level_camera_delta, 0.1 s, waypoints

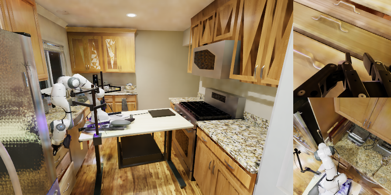R -844 794 1079, -43 88 21, 30 36 -89, 24. Camera 663, 0 24 97, 100 0 0

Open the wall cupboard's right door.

R520430530502503493499
